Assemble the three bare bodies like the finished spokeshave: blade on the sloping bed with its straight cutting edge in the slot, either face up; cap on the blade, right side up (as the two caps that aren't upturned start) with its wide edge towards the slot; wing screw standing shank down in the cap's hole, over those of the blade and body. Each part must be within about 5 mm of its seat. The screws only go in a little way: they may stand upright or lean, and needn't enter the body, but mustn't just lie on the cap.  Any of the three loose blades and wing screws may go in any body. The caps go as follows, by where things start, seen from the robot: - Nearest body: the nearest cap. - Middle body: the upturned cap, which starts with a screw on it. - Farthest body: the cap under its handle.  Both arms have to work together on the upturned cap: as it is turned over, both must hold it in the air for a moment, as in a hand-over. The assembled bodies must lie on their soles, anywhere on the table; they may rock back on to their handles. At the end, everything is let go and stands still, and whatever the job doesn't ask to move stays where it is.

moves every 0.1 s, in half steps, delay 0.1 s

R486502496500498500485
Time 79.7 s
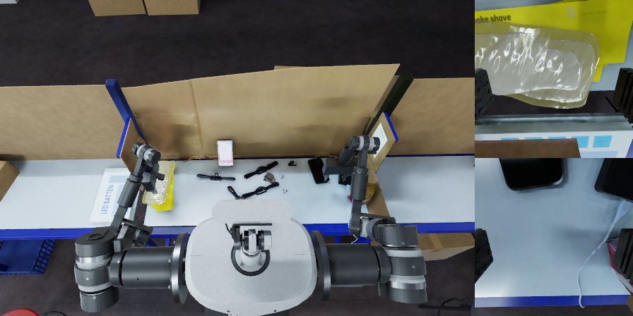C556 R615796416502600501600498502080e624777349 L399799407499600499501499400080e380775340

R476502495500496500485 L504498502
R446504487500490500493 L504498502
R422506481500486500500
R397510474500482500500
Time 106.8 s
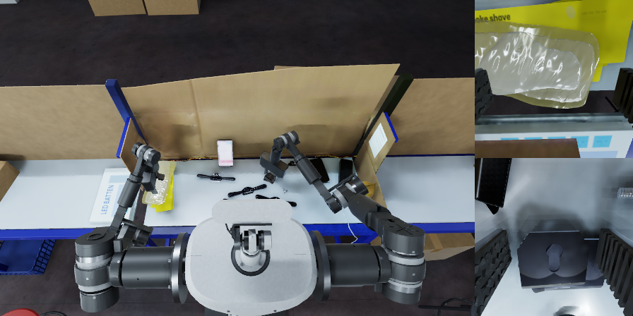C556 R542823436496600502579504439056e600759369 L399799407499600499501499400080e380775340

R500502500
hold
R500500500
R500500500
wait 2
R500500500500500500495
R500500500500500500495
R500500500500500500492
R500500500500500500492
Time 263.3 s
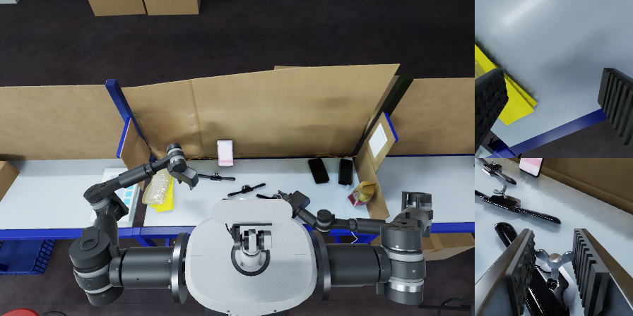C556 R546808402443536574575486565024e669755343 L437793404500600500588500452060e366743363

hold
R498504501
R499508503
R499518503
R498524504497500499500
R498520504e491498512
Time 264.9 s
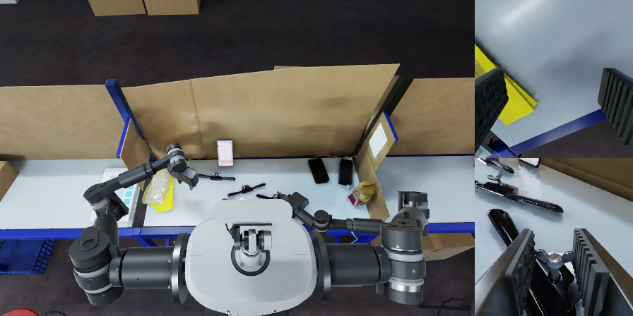C556 R545814403443537573575487565024e667755345 L437793404500600500588500452060e366743363

R498502501e495494515
R498504501e494492517
hold
R501502502
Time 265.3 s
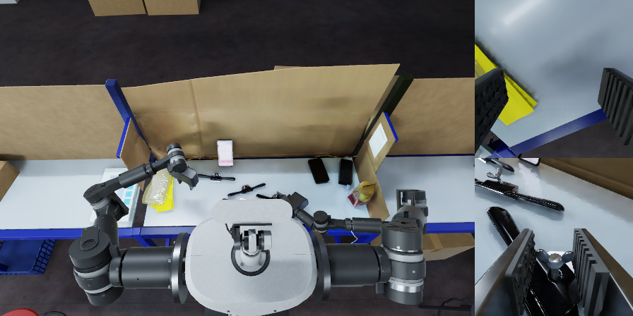C556 R545815403443537573575487565024e666755346 L437793404500600500588500452060e366743363

R501502502
R500504500
R500504500
R500504500e493494516
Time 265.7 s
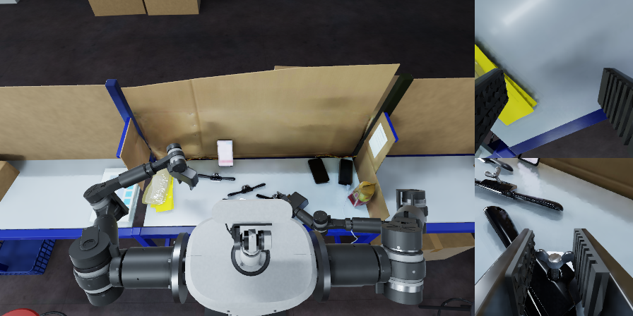C556 R545815404443537573575486565024e666755347 L437793404500600500588500452060e366743363

R500504500e492492518
R500500500
R500500500
hold
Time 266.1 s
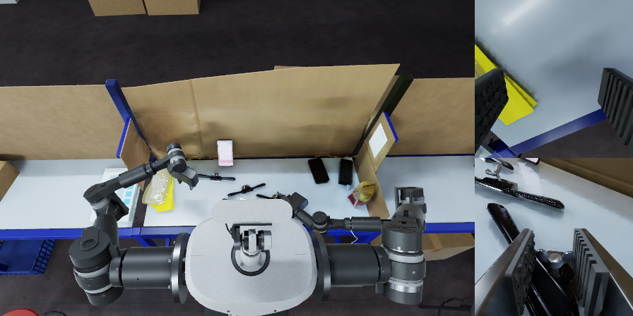C556 R545816404443537573575487565024e665754349 L437793404500600500588500452060e366743363

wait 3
R500498500
hold
hold
Re496490514
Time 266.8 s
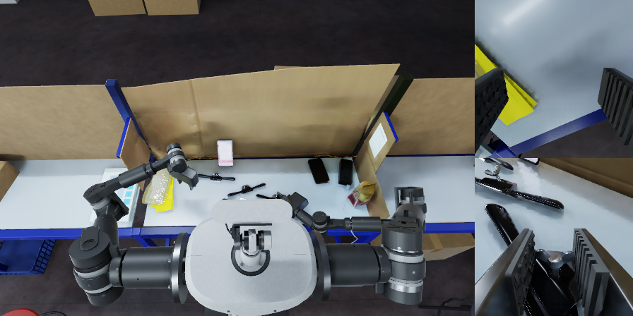C556 R545816404443537573575487565024e665753349 L437793404500600500588500452060e366743363

Re496490514
hold
hold
hold
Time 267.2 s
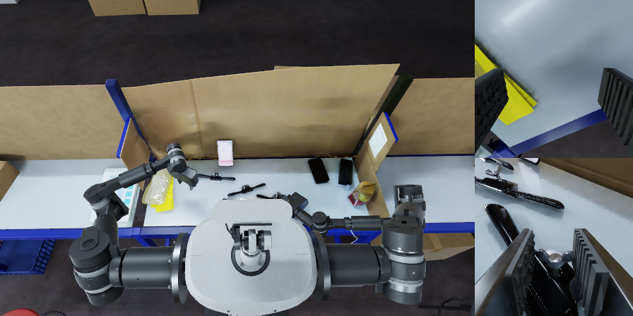C556 R545816403443537573575487565024e665752350 L437793404500600500588500452060e366743363

R500500500500500500514
R502500499500500500510
R503500501
hold
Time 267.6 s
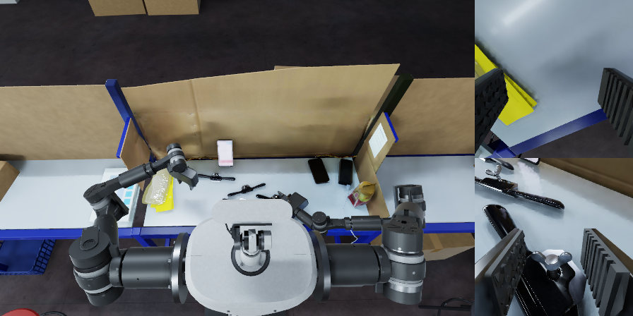C556 R545816403443537573575487565036e665752351 L437793404500600500588500452060e366743363

R507496496e500488512
R509492492e503484512
R512480484
R519472477
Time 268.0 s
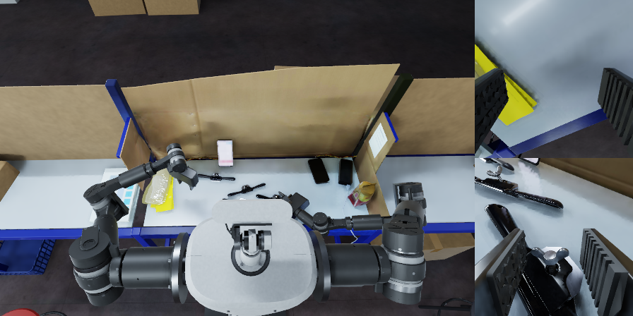C556 R546814402443537573575487565035e666750352 L437793404500600500588500452060e366743363

R521470476
R517470478
R510482490e507482508
R503494498e499490510
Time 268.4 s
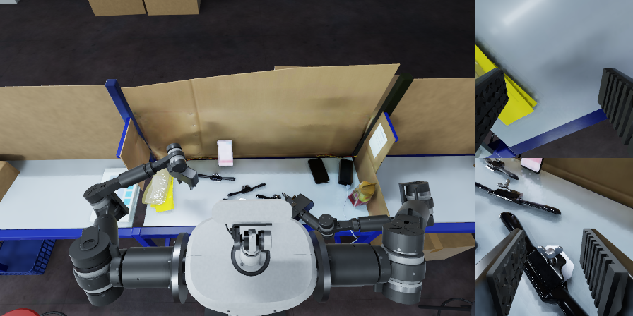C556 R550809398443537573575487565035e670747351 L437793404500600500588500452060e366743363

hold
hold
hold
R506492503500500500540
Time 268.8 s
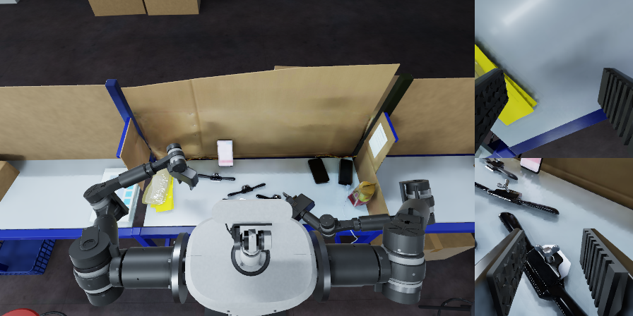C556 R550808398443537573575487565035e670745352 L437793404500600500588500452060e366743363

R512484505500500500540
R530468515502500499530
R544458523502500499510
R553452532
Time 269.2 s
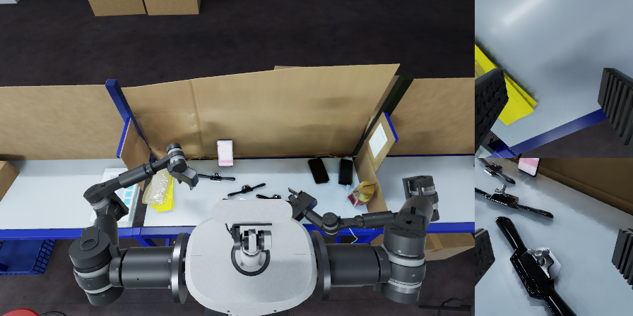C556 R554805399443537573575487565079e671738355 L437793404500600500588500452060e366743363

R552448537e482358584
R539460531e486396555
R524474521
R511490507
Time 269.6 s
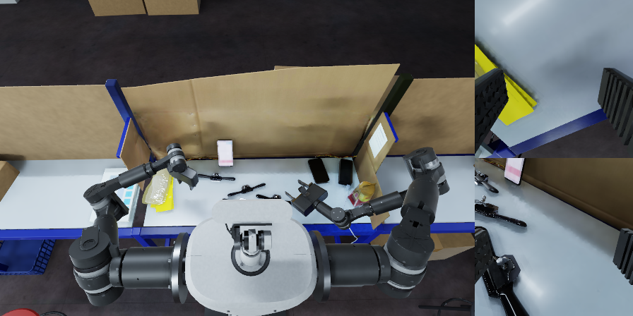C556 R564796405443536573575486565080e670716368 L437793404500600500588500452060e366743363

R505496504e497488506
Re494492506
hold
hold
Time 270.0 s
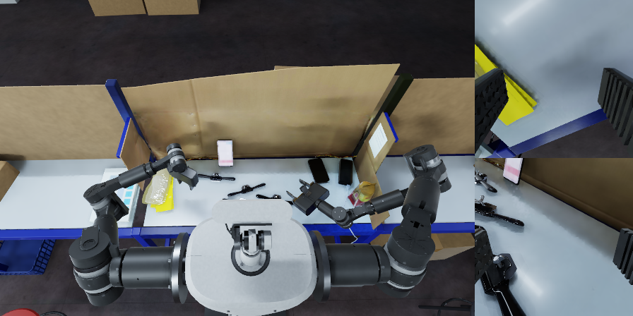C556 R565796405443537573575486565080e670714369 L437793404500600500588500452060e366743363

hold
hold
hold
hold
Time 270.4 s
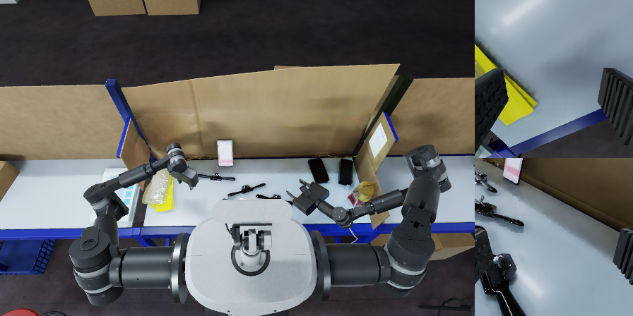C556 R565796405443537573575486565080e670714369 L437793404500600500588500452060e366743363

hold
hold
hold
hold
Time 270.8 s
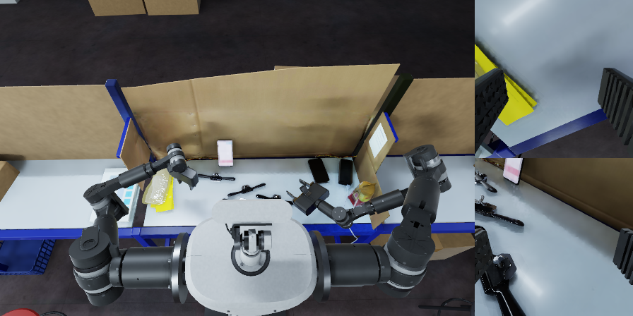C556 R565796405443537573575486565080e670714369 L437793404500600500588500452060e366743363

hold
hold
hold
hold
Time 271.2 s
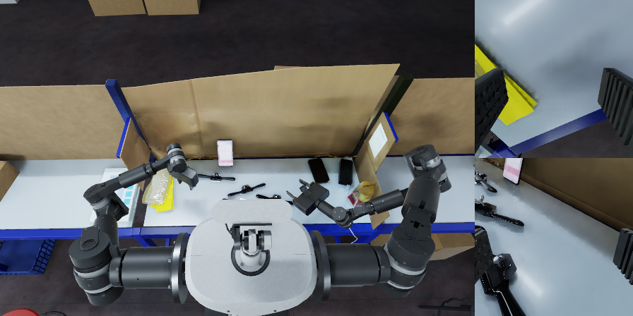C556 R565796405443537573575486565080e670714369 L437793404500600500588500452060e366743363

done
